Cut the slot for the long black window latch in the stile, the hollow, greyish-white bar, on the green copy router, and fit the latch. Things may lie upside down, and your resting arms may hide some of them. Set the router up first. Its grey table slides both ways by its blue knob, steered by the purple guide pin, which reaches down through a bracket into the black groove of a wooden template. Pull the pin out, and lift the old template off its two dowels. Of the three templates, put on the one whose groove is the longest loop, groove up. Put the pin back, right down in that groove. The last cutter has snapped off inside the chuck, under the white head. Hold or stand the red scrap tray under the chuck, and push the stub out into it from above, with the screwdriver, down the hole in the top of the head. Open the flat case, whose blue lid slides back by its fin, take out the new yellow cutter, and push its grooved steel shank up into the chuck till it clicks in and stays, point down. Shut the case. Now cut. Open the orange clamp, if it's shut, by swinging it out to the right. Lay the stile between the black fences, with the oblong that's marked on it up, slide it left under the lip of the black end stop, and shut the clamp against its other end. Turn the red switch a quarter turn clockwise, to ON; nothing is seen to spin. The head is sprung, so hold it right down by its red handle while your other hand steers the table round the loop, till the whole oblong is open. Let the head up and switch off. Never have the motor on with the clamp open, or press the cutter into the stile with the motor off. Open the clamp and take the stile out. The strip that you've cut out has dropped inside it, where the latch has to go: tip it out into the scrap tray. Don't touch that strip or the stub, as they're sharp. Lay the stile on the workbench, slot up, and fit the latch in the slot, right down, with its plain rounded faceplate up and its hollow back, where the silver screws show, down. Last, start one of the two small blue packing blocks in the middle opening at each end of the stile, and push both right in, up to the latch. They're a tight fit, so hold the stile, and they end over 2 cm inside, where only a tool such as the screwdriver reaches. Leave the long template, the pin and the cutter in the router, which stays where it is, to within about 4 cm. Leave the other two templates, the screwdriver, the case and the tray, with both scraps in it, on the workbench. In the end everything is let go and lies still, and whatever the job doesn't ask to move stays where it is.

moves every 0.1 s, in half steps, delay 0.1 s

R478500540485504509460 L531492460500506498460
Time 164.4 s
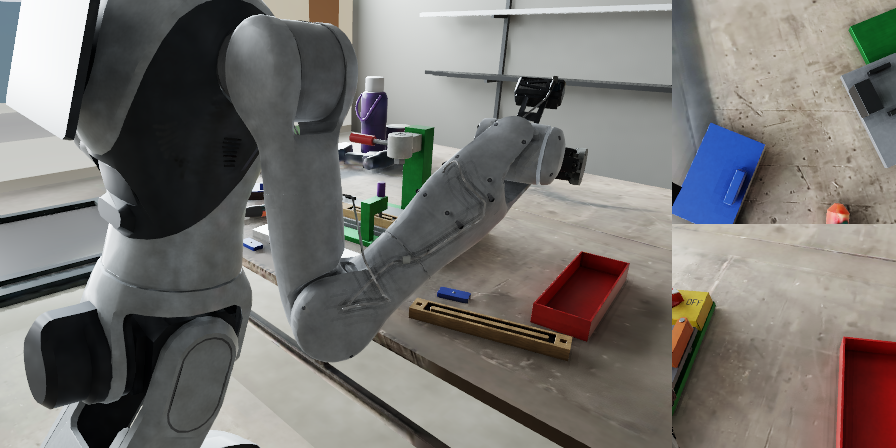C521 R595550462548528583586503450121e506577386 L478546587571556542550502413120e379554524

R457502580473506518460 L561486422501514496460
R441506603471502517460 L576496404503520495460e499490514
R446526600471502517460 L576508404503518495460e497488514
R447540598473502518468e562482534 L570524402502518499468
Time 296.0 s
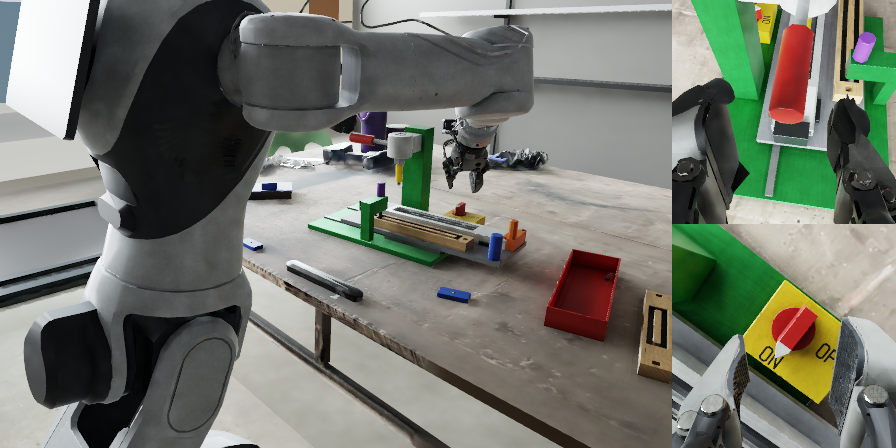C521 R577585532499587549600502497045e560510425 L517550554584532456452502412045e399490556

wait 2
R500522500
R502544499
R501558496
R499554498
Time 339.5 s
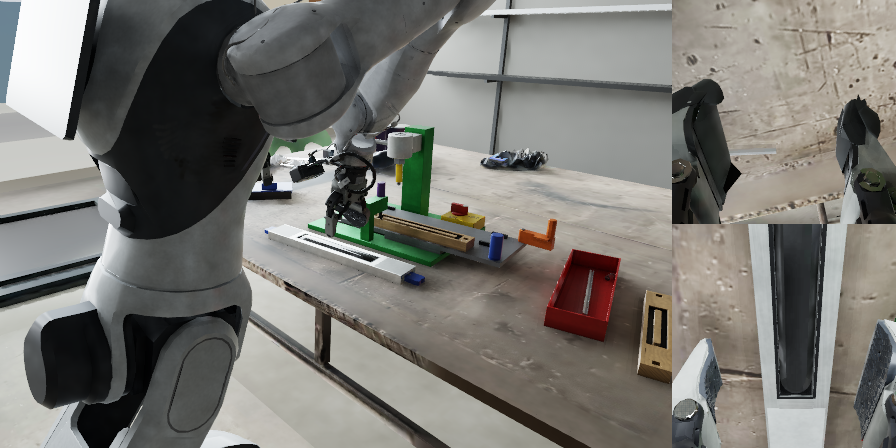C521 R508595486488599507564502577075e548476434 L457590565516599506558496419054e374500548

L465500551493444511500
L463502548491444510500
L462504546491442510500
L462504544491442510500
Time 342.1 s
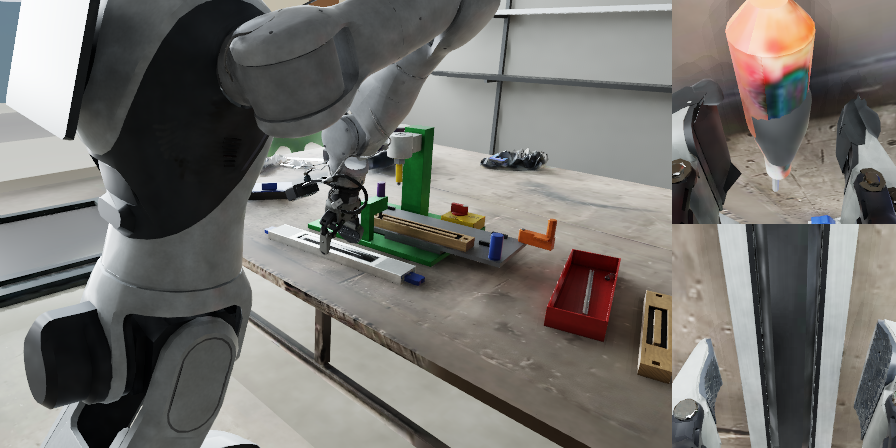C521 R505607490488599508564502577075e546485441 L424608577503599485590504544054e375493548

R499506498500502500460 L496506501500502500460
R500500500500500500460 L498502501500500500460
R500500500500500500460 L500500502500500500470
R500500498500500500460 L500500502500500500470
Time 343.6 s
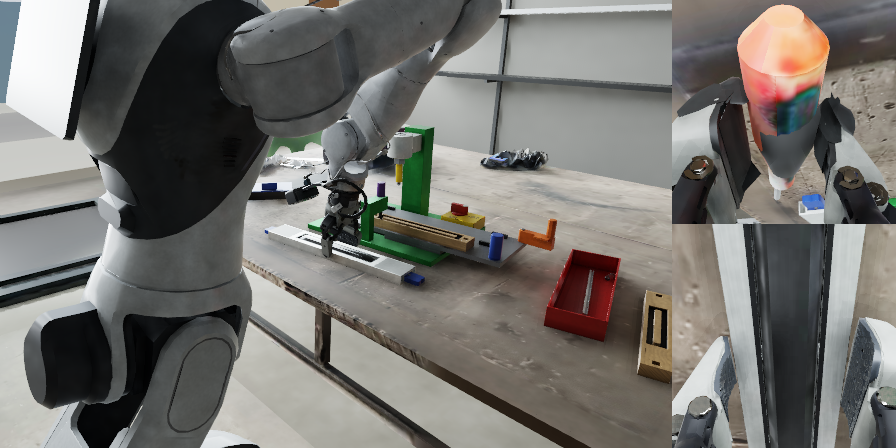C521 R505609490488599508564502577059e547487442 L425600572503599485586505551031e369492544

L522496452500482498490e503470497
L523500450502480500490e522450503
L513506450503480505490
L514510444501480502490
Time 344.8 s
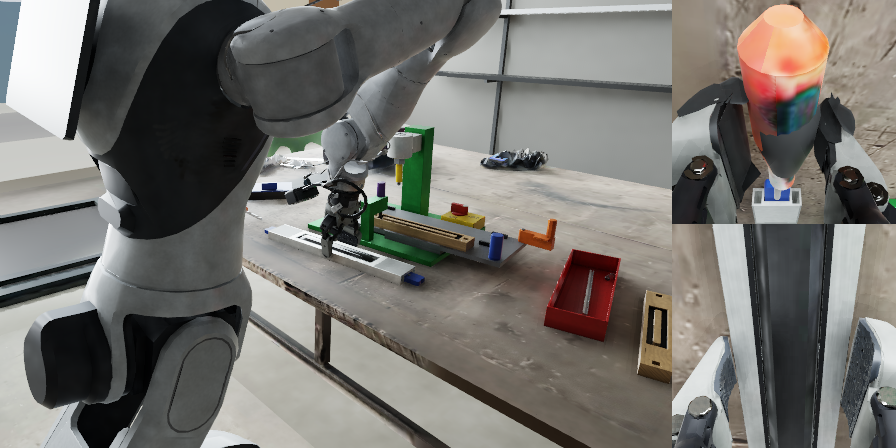C521 R505609490488599508564502577059e547487442 L435603546507599491560503580031e373484545

hold
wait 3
L507516498
L511532497500502502490
L515528489
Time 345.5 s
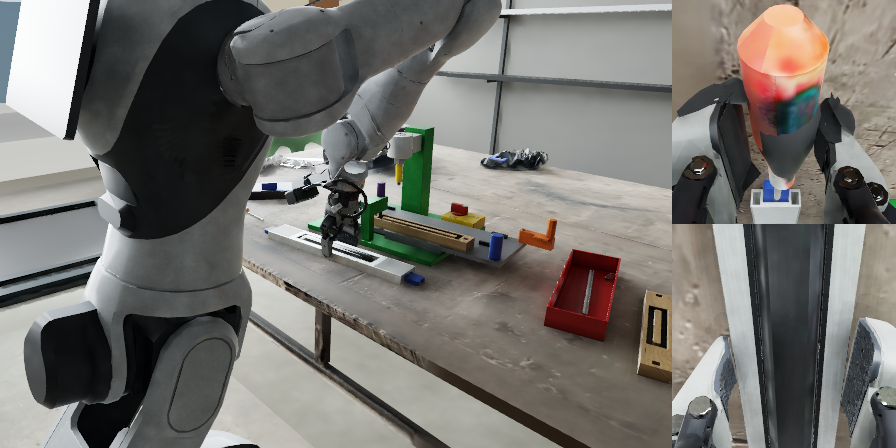C521 R505609490488599508564502577059e547487442 L436604546507599491560503580031e373485545

L519514482
L520506478
L520504478
L520502478
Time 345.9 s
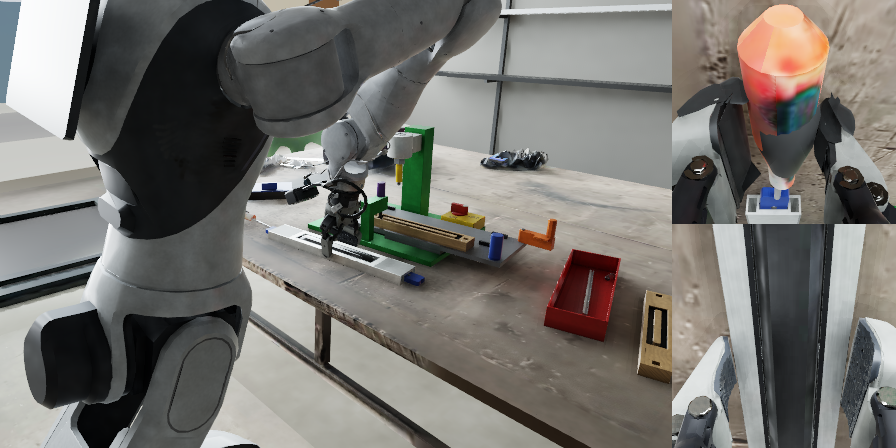C521 R505609490488599508564502577059e547487442 L441607543506599491560504580031e378488549

L525500475
L514500485
L503500495
hold
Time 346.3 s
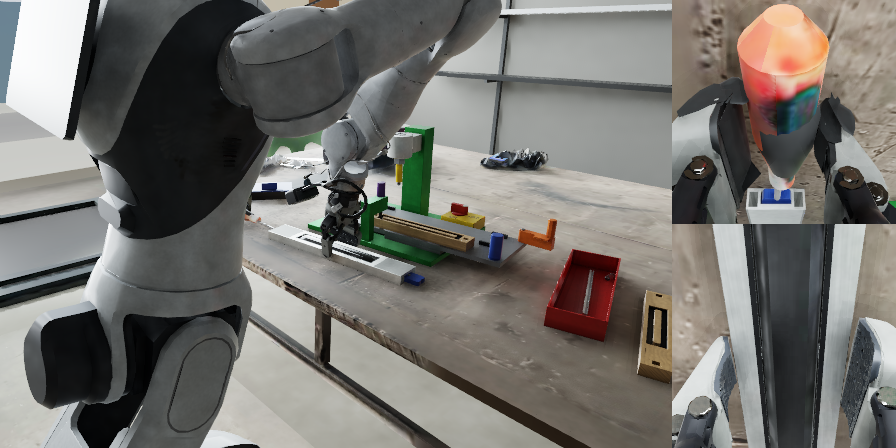C521 R505609490488599508564502577059e547487442 L444607540506599491560504580031e382487551

hold
L498502500
L493502502
L495500503
L498500501
L510500494
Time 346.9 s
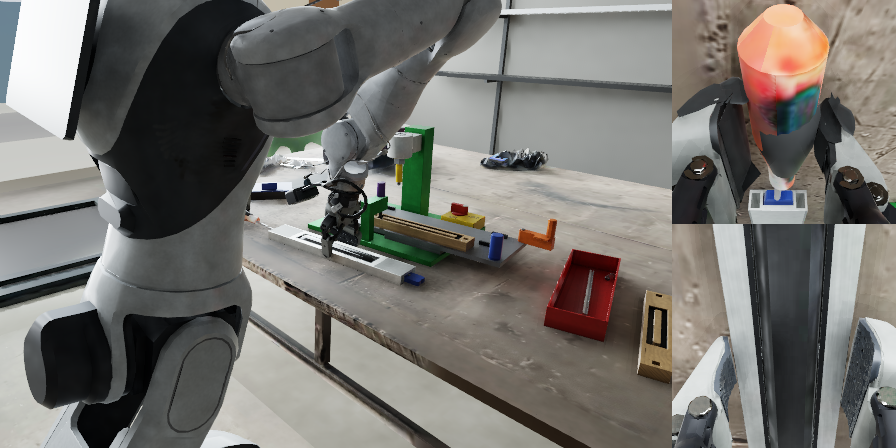C521 R505609490488599508564502577059e547487442 L443607540506599490560504580031e383487551

L518500486
L523500481
L524500477
L519500482
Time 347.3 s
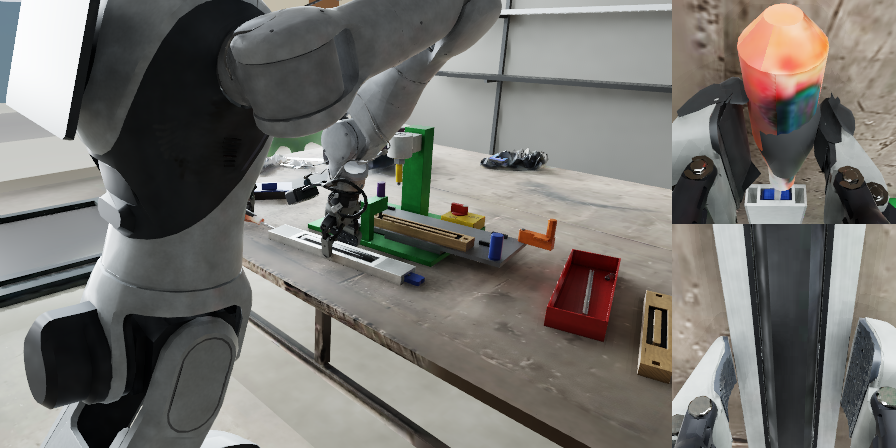C521 R505609490488599508564502577059e547487442 L447607538506599491560504580031e387486552

L516500487
L516500487
L514500487
L514500487
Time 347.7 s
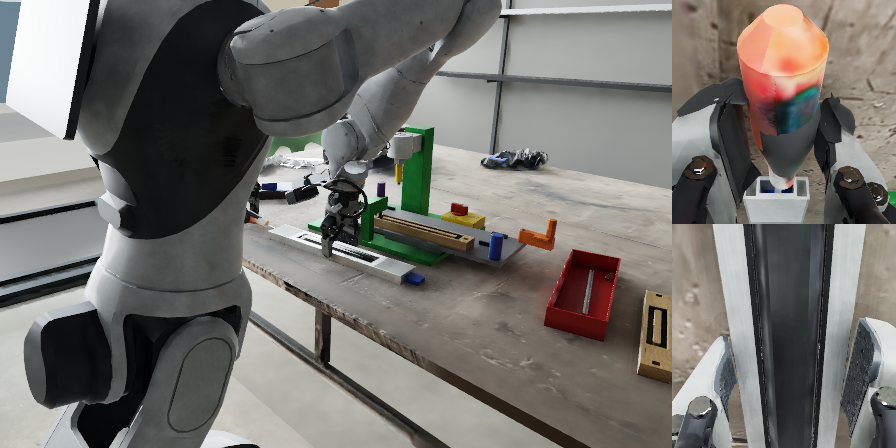C521 R505609490488599508564502577059e547487442 L450607535506599491560504580031e391485553

L514500487
L513498489
L513496491
L513496491
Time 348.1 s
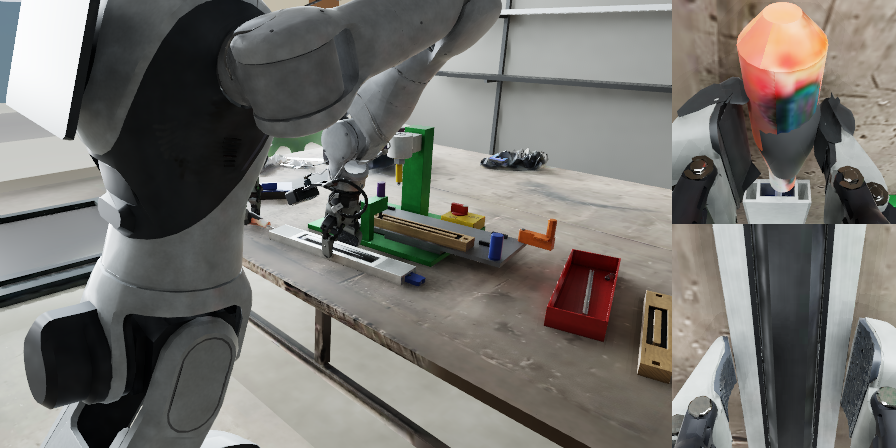C521 R505609489488599508564502577059e547487442 L450608534504600492560504580031e392485554

L511496490
L511496490
L513496491
L513496491
L511494490
L490496508
R498498500 L469496525
L451494539
L450492545
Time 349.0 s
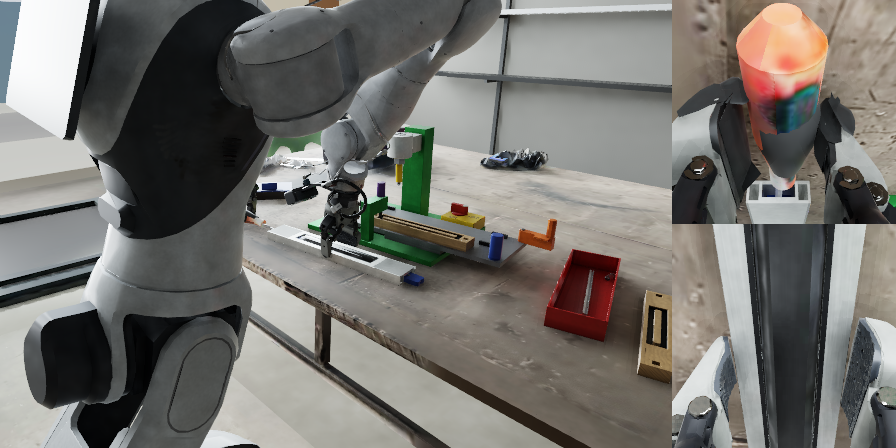C521 R504609489488599508564502577059e547486441 L445607538506599490561504579031e384487551

R509480498 L459486539
R512460493500500498490 L469482532e420540464
R512448493 L477482527e423552460
R510448494502498500490 L481482526
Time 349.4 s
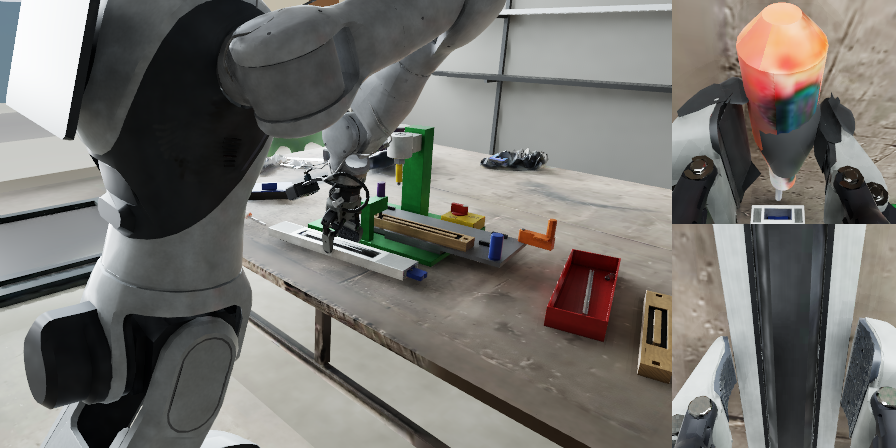C521 R506604487488599507563502577059e548483438 L437605543505599490561505579031e372490546

R516424477502488500490 L491486518
R521398458500478498490 L499492514
R525386451502466499490e522446396 L501498504
R525388449504458499490e524462387
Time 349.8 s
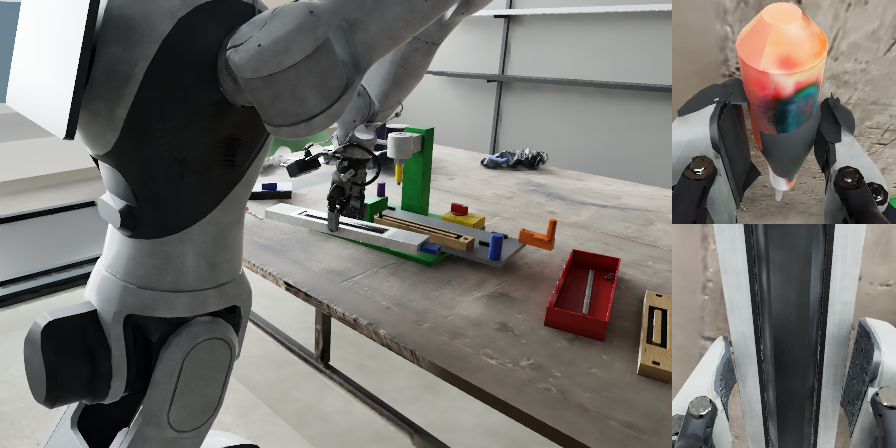C521 R508588479487599504552503585059e549473427 L436603546506599490560504580031e367492543

R523412458504452499490
R519434466504446499490
R515454475502444500490
R513466481502444500490
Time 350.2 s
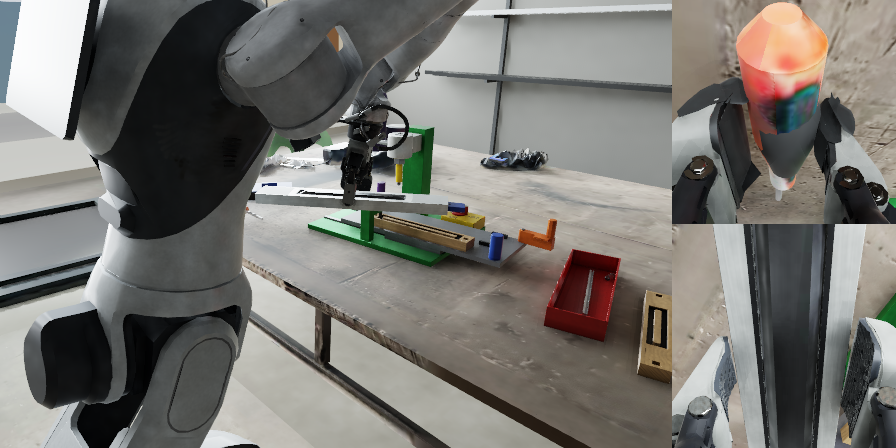C521 R514571469486599498510503599059e553469409 L436603546506599490560504580031e367492543

R508480492504456501490
R503488497504470501490
R501492496502472500490
R508490494500472498490e449430514
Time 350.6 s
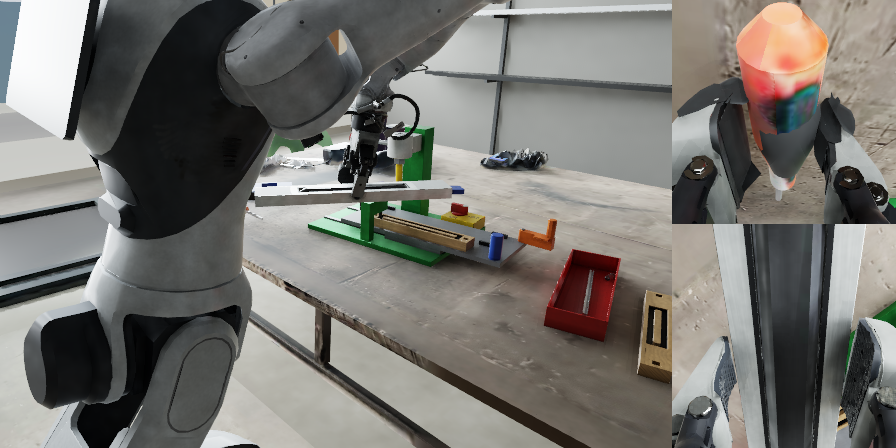C521 R515569467485599496484501599059e555470406 L436603546506599490560504580031e367492543

R514492493499472496490e458446512
R513494497501472496490
R507496498500472498490
R505494497500474500490e488488505
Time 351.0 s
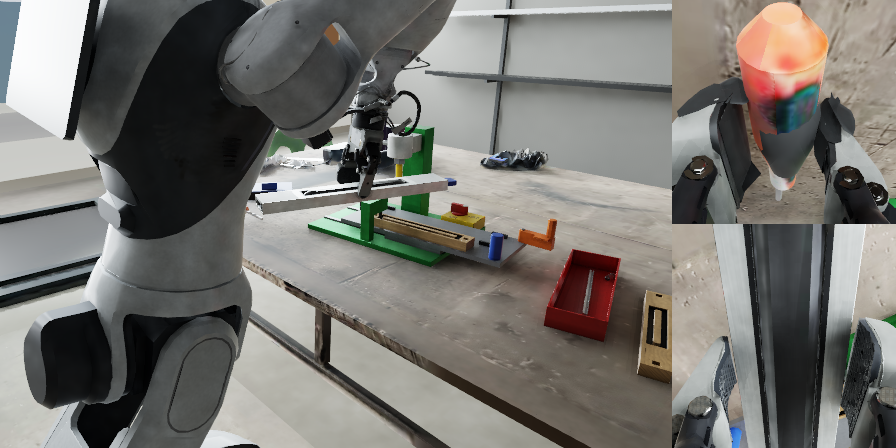C521 R516568465488599493462502593059e548462409 L436603546506599491560504580031e367492543

R505496497502460500490e497498505
R509496498502446499490
R502498499500444500490
R500498500500444502490
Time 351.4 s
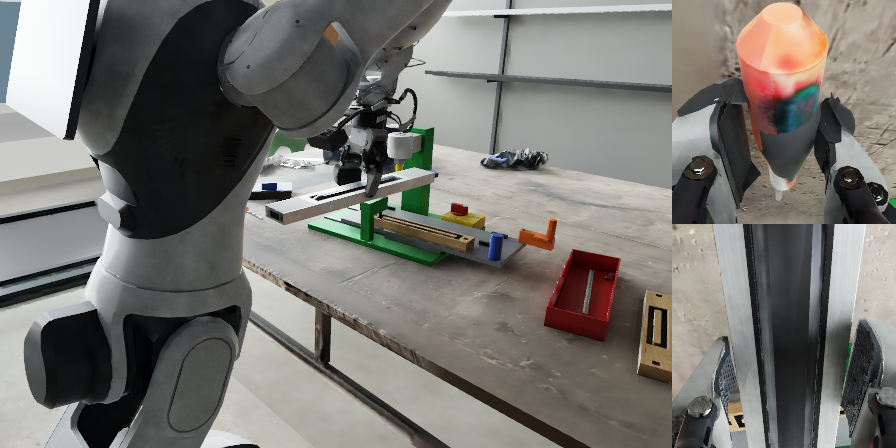C521 R518568465491599489433502574059e547461410 L436603546506599491560504580031e367492543

R502498500500442500490e461464525
R506498501500442498490e459464523
R510496502501444496490
R505498505500444498490
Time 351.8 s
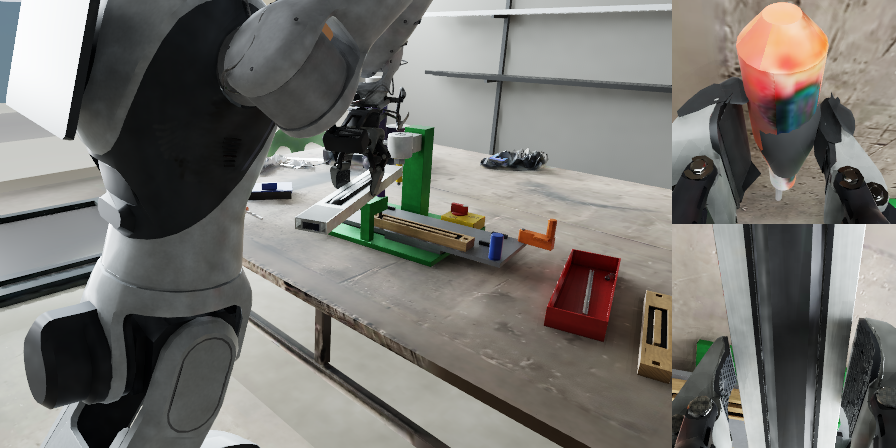C521 R518568465496599486408501538059e542457415 L436603546506599491560504580031e367492543

R501502513500442498490
R497506520502442500490
R491512529502442500490
R489518536500442500490
